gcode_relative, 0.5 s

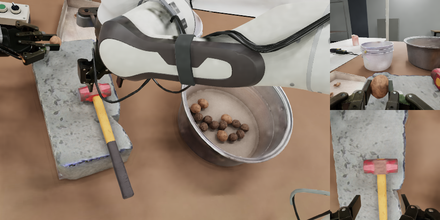R 425 -54 211, -1 4 -100, 27 -96 -4, 70. L 600 80 158, 26 -95 -17, -96 -26 -1, 31. Camera -18 11 847, 49 -28 -83, -12 -96 25

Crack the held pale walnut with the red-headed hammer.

T1 G91 G1 X0.1 Y-0.2 Z0.0 A0.1 B-0.2 C0.0 S70.0
T2 G91 G1 X-0.5 Y0.2 Z-0.2 A0.0 B0.0 C0.0 S0.0
